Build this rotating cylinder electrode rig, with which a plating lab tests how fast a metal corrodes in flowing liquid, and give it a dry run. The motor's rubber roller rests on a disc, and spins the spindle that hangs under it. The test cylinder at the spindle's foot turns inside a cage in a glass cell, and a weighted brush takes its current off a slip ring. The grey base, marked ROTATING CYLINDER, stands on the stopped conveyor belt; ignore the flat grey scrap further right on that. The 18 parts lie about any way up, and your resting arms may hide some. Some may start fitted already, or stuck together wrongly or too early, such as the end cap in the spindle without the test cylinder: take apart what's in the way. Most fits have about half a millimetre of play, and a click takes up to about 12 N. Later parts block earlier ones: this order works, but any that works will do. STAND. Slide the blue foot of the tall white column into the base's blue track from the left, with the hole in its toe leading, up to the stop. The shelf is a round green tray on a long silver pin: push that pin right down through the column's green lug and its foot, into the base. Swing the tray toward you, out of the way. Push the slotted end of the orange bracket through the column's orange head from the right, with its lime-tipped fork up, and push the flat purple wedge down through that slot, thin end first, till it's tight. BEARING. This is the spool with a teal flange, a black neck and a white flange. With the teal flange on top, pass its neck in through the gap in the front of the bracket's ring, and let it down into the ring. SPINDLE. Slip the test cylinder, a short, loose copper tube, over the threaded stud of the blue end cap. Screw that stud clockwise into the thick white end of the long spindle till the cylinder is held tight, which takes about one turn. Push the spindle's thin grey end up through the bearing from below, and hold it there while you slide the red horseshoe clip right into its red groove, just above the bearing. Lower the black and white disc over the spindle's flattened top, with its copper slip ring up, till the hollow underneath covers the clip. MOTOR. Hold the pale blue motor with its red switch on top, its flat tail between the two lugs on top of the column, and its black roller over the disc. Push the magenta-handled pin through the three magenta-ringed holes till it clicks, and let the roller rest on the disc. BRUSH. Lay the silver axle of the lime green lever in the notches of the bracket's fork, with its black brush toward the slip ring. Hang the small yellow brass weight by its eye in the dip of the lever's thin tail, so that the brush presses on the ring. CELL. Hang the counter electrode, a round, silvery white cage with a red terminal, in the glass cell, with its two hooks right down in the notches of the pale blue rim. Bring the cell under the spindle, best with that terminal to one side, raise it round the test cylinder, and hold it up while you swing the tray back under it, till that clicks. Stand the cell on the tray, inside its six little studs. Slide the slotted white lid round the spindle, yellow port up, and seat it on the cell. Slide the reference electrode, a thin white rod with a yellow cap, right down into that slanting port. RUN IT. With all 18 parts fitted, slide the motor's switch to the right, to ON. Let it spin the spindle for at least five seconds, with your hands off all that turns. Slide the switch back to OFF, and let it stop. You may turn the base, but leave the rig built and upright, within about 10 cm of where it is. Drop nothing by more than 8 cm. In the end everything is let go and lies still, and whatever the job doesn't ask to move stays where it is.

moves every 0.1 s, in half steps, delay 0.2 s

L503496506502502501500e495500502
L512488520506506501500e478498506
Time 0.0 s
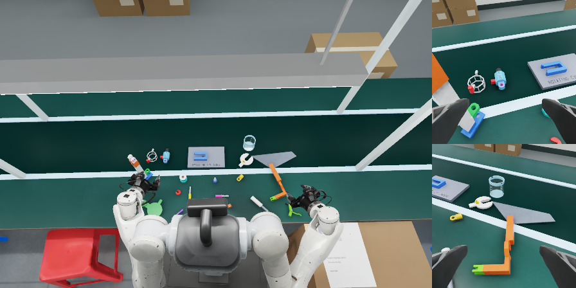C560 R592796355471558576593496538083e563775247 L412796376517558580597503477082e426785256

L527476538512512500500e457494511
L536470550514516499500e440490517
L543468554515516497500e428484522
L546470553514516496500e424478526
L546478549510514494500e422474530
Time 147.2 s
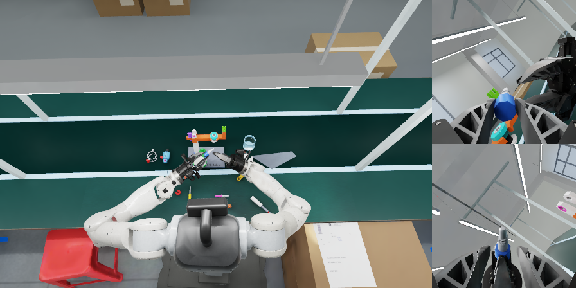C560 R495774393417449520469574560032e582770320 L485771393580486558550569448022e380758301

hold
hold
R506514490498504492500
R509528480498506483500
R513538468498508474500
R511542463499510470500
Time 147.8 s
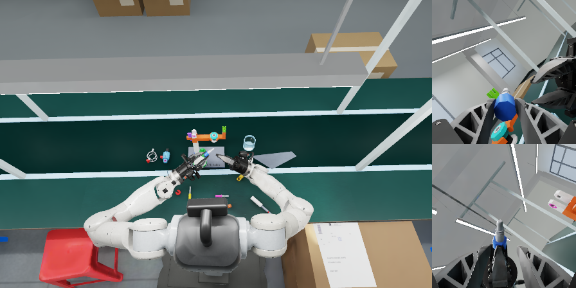C560 R498778391414455523476577559032e587767316 L485771393580486558550569448022e380758301

R517558448499512461500
R521570438498514453500
R523574433498516451500
R520572431498516451500
R521572429496516450506
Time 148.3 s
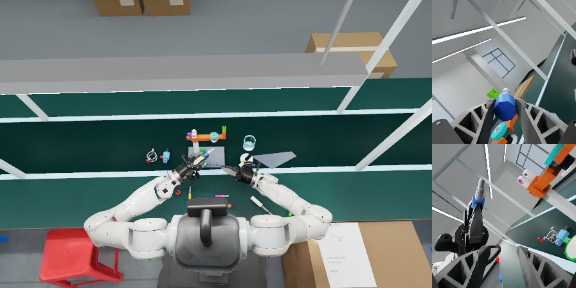C560 R503794379407490536515579560032e600756304 L485771393580486558550569448022e380758301

R521570429496516450506
R521570429497516452505
R520570431497516452500
R521572429496516450500
R520570431498516451500
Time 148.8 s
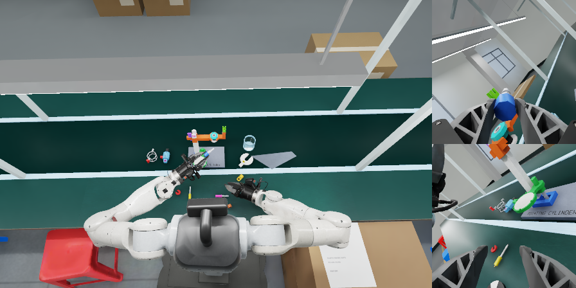C560 R510815364420534551559561552039e608743295 L485771393580486558550569448022e380758301

R518568430497518452500
R518570430496518454500
R513560436495514460500
R512554445497512464500
R508538461498508474500
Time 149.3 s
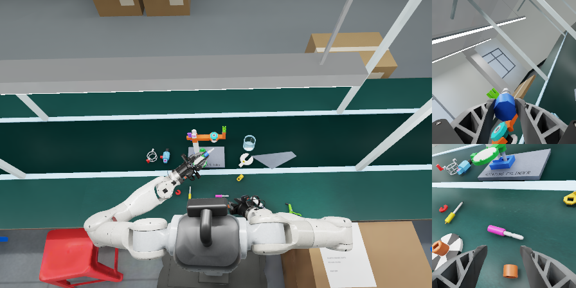C560 R517833348452564560588528540039e608744292 L485771393580486558550569448022e380758301

R504526468497506485500
R502512485498504492500
R498506492
hold
hold
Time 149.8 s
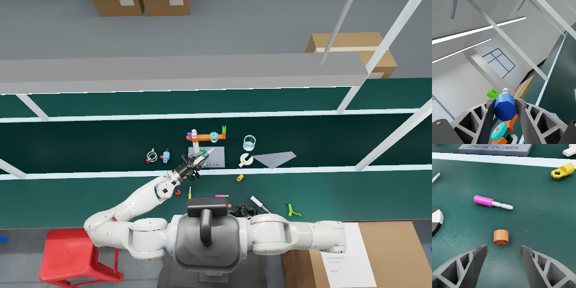C560 R518839342465571562592515535039e605752291 L485771393580486558550569448021e380758301

hold
R488516514502498501500
R476532530502496501500
R481532535
R489522528
R491518520
R492518518
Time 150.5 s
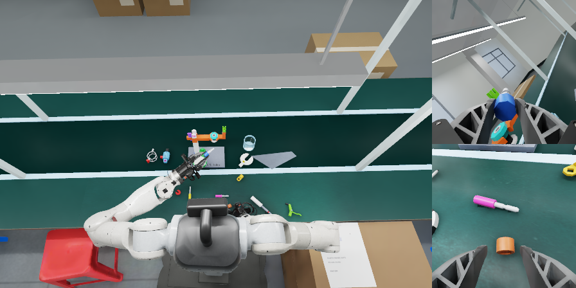C560 R514845347463570561592516537039e602757292 L485771393580486558550569448021e380758301

R498510512502498501461
R501504507502498501461
R503500504500500500475
R503500502501500498479
R503500502501500498479
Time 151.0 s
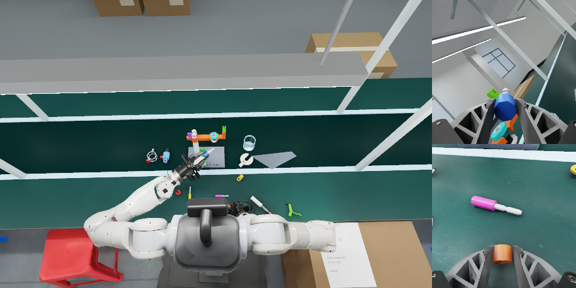C560 R513847349462570561591516538021e601759293 L485771393580486558550569448021e380758301

R502500501500500500479
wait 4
R501470503 L500502500492502498490
R501442503 L501504498482506495490
R493416517515492494490 L500502496476510494490
R489410528526482489490 L500502496473512494490
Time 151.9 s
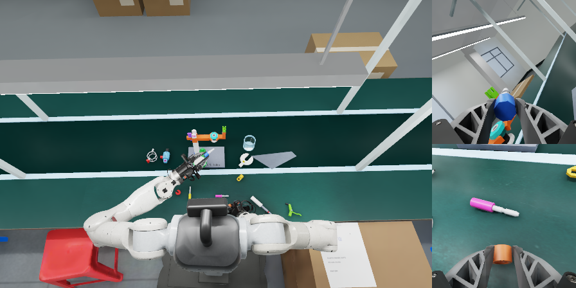C560 R514842349463570561591515537021e602757293 L485772392581488558551564443021e380757301

R486420538535474487490 L501502494464516491490
R486432545539468483490 L501504494456518489490
R486438545541466484490 L499506493453518490490
R488438546544468483490 L498508495453518490490
R488440546542468482490 L497508496453520490490
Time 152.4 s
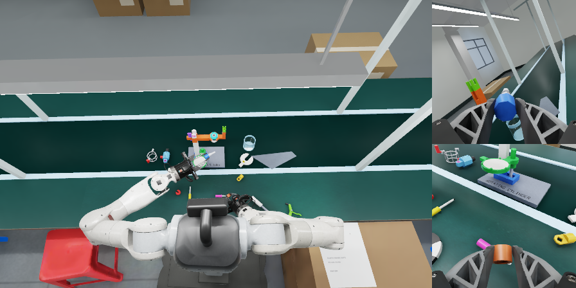C560 R511822360455554571580488559022e606750295 L486774390588500547544533417021e378753302

R488442546540468481490 L497508496453520490490
R491440550543468480490 L497506498459516491490
R491440550545468481490 L497506498464512494490
R492438551544468483490 L497504501475508495490
R492438551542468482490 L499502502484506496490e509514505
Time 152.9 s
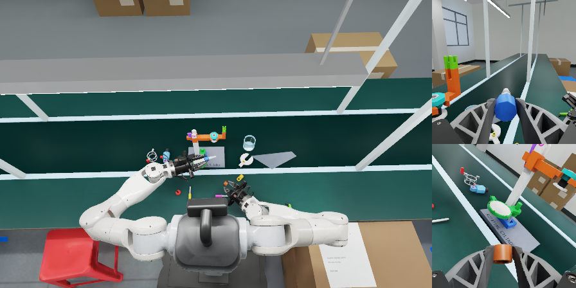C560 R507806371440534573554451568022e607744298 L485776387595508529530493405021e378752306

R492438552545468481490 L499502502490504497490e506512501
R491438550545468481490
R492438551545468481490
R492436552544468483490
R492438552544470483490
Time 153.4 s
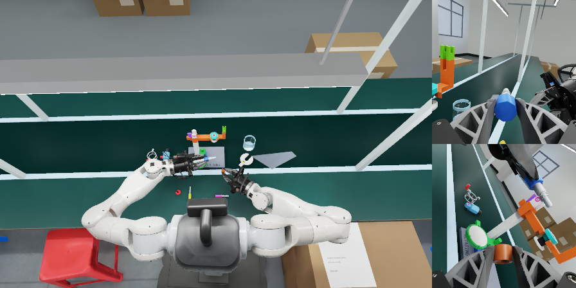C560 R504791383423518561524419554022e608741301 L485776388596508525526485405021e379753307

R490436551545470481490
R474450534533476486490
R460462519523484492490
R469482503511492497490
R489492503
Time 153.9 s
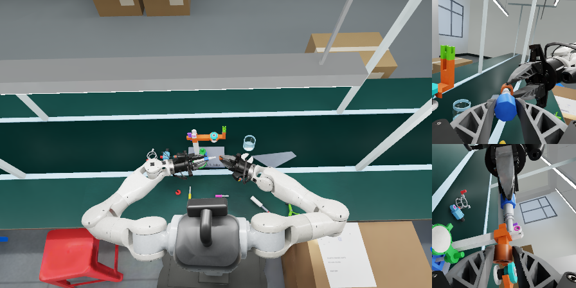C560 R499778392412512546502404528022e606742307 L485776388596508526527485405021e379753307

hold
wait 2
R499498497499498502490
R502496497
R503498499
hold
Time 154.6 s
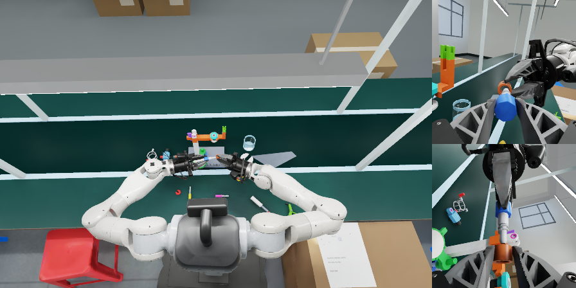C560 R498777392412512545502404528022e605743308 L485776388596508526527485405021e379753307

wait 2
R499498497501498503490
R497498496500498504490
R495500497
R491500495
R491500495
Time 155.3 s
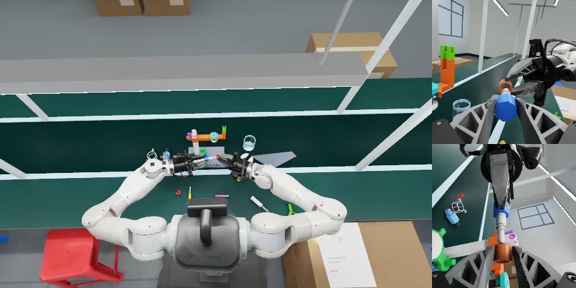C560 R498777392411510545503404527022e605743308 L485776388596508526527485405021e379753307

R490502494
R490502494
R491502495
R491502495
R490500494
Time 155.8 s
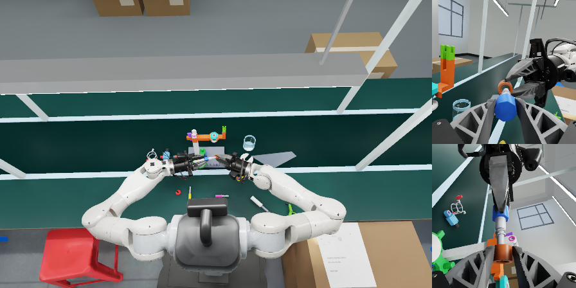C560 R496776392411510545503404527022e605744309 L485776388596508526527485405021e379753307

R490500494
R490500494
R490500494
R491500495
R491500495
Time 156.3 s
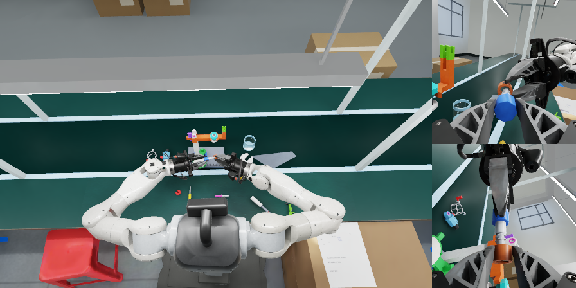C560 R495776391411510545503404528022e605744309 L485776388596508526527485405021e379753307

R491500495
R490500494
R490500494
R488500493
R490498494
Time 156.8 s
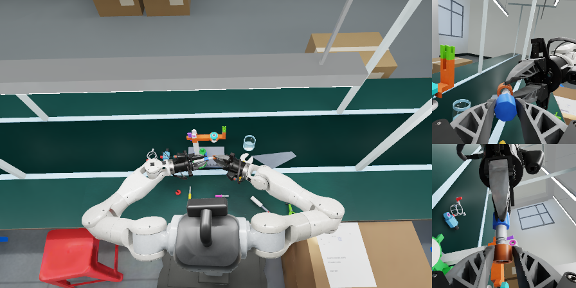C560 R493777391411510545503404528022e604745310 L485776388596508526527485405021e379753307

R488498493
R490498494
R490498494
R490498494
R490498494
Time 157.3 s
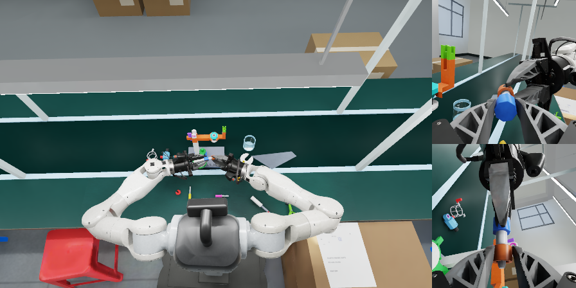C560 R491776390411510545503404528022e604746310 L485776388596508526527485405021e379753307

R491500495
R491500495
R490498497
R489498496
R490498497
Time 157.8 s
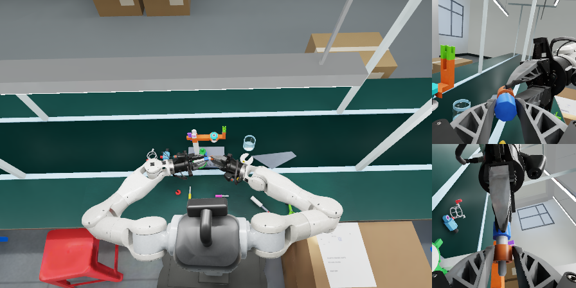C560 R490776390411510545503404528022e603746311 L485776388596508526527485405021e379753307

R491498495
R493498496
R493500496
R495500497
R497500498
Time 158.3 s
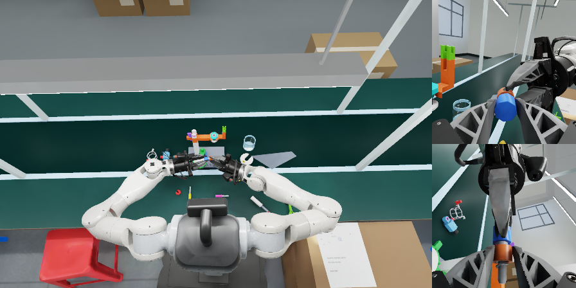C560 R488776389411510545503404528022e603747311 L485776388596508526527485405021e379753307

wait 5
R500500500500500500514
R500500500500500500512
R500500500500500500510
hold
hold
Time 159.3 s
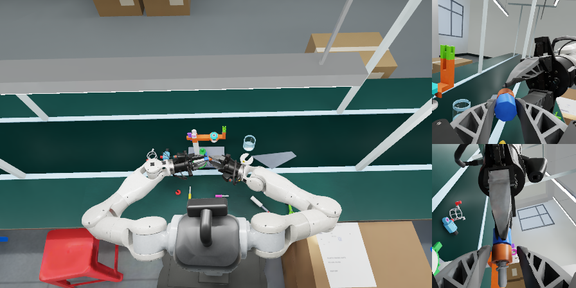C560 R488776389411510544503404528032e604746310 L485776388596508525526485405021e379753307

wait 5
R523496488
R545494477
R556496474
R554496473
R532498483
R510502494
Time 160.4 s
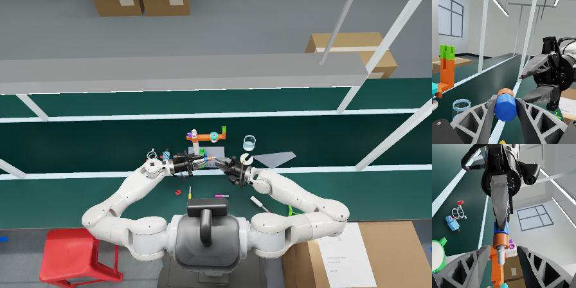C560 R498774384411509544503404527033e607741305 L485776388596508525526485405021e379753307

hold
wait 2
R511512492491506500500 L501502503493496496490
R523524488484510500500 L500502504484494491490
R532540479475514500500 L499504506478492486490
R540546477470518500500 L497506510473490483490
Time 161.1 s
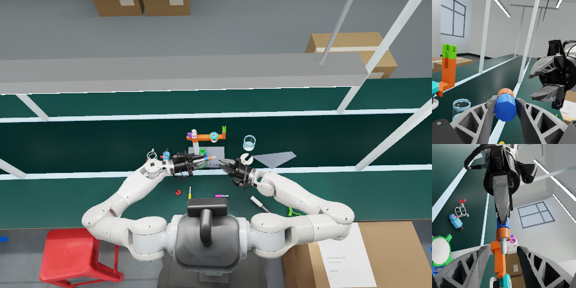C560 R501777382413512547504406533033e609736301 L485776388596507527528479406021e380754306

R552560467462526499500 L496510511464486478490
R563574460454530500500 L497510514457484474490
R566580454452530501500 L497512514454484472490
R569580458451532498500 L494510515455482470490
R567578457451532498506 L495510513455482470490
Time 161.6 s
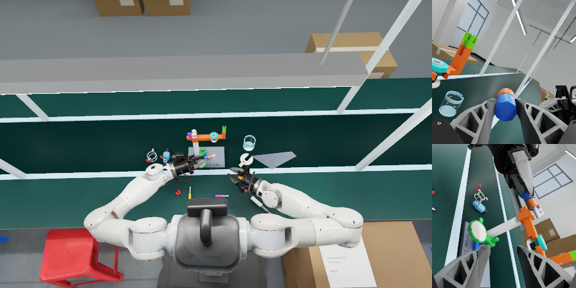C560 R516792375425531559516423561033e611727294 L485778391592497538530442424021e381758304

R566576454453532499506 L499510511455484470490
R568578455452532501505 L499508511455484470490e513526477
R568578455450532500500 L498508512454484472490e514526476
R572578457451532498500 L499508511455484470490
R572576457453530499500 L499508511455484470490
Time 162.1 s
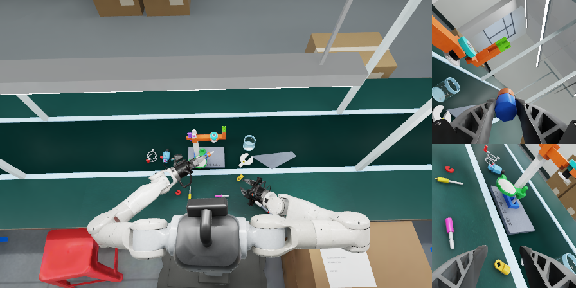C560 R534812364444558559539456581040e612720290 L484781395583493555519410461021e383762300

R572576457453532499500 L499508511460486473490
R572576460451532498500 L497504510469488478490
R562568463458528497500 L498502508476490485490
R553556474466524499500 L500500504485494490490
R537540479475516500500 L499498502494496494490
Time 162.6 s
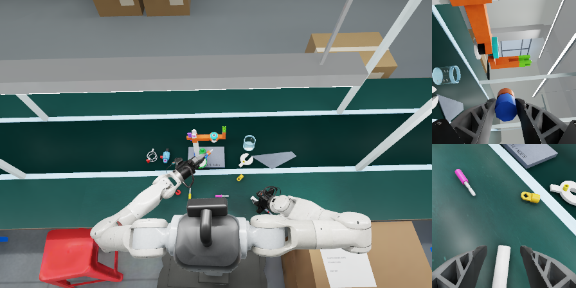C560 R551831354459581543562490578040e612719289 L484783397574497567500400495022e385766296

R528528486483512497500
R510512494493506501500
R503504499 L498498503
L498498503
hold
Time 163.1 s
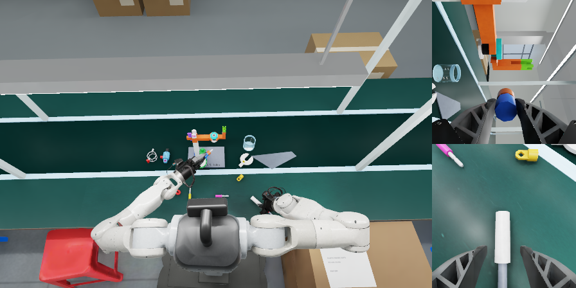C560 R557837351463586535569500573040e612722290 L484783397573497568498400498022e385767296

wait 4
R492524507499498502500
R483546514501496503500
R483544514
R490532510
R492524510
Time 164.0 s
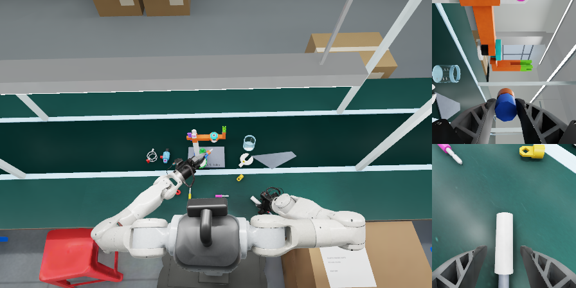C560 R554844352460585535567501574040e611727292 L483783398573497568498400498022e385767296

R492522510
R497514505501500498460
R501504503501500498460
R503500499500500500475
R503500499500500500479
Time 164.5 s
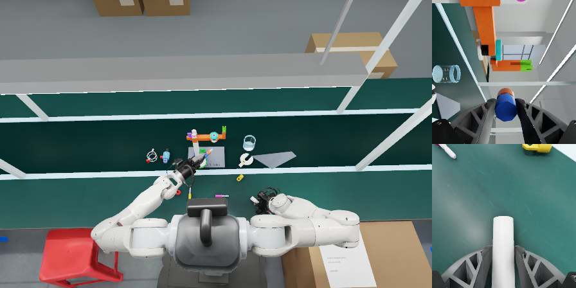C560 R552848354461585535567500574022e611732295 L483783398573497568498400498022e385767296

R503500499500502500479
R502500501500502500479
hold
hold
hold
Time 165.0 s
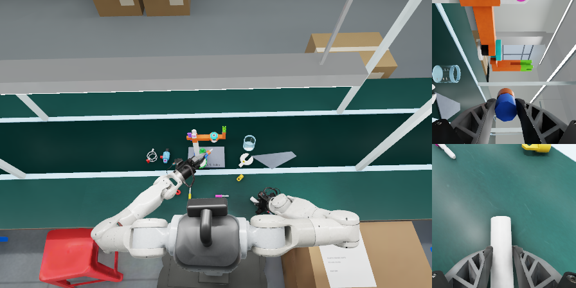C560 R552848354461585535568501574022e611731294 L483783398573497568498400498022e385766295

hold
R502472501 L514496471500508500490
R502442501 L528492442500514500490
R485418519512488500490 L537490425498518499490
R471410532520478497490 L540488424498518499490
R458414547529468498490 L523492454501512498490
R447422558536460497490 L510496483
R444428560538458498490 L502502497
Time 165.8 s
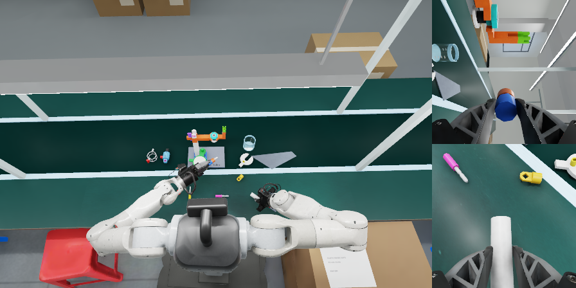C560 R549830359458582539557490582022e612723291 L490780384581496559497400498022e383763293

R443428562538458498490 L502502497
R443428562539458499490 L502502497
R443428562539456499490 L503502495
R447430562538458498490 L502502497
R449428563539458496490
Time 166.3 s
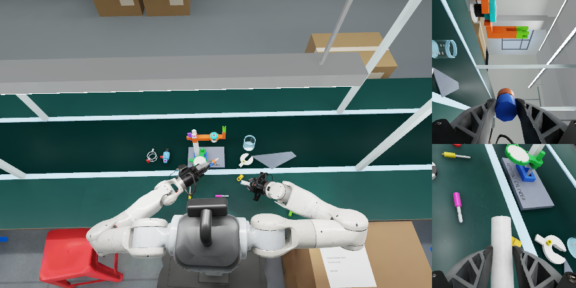C560 R535813373443569545521459589022e612725293 L490780384581496559497400498022e382763293

R447428562539458496490
R447426562538458498490
R449426563538458498490
R450426566540458497490
R448426565540458497490
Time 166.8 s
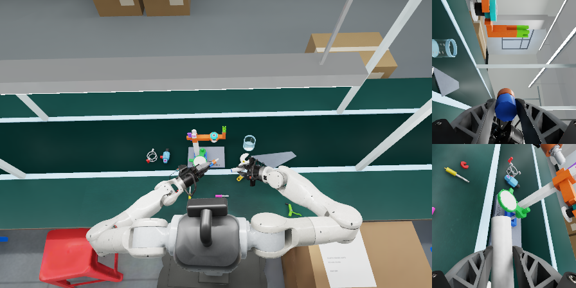C560 R522796387427556540487432572022e610732301 L490781383581496559497400498022e382763293

R449426563538458498490
R450444536528472499490
R448464512519484499490
R463482496509490500490
R485490498
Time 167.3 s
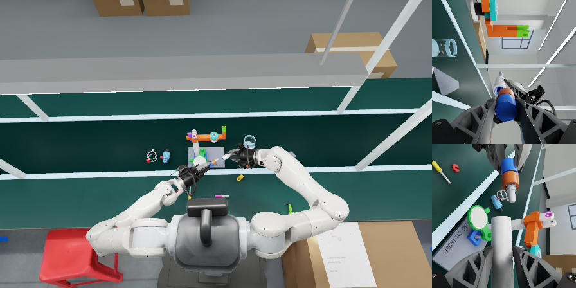C560 R509783398418548531467416544022e605740311 L490781383581496558497400498022e382763293

R497496501
R497496501
R497496501
R497496501
R498496499
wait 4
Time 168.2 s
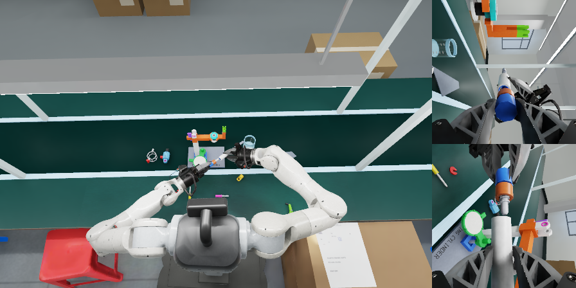C560 R507781397417547530467416542022e604741313 L490781383581496558497400498022e382763293

R495498502
R490498501498500503490
R491500500
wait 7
R499500497500504500490
R497500496500506500490
R497500494499506497490
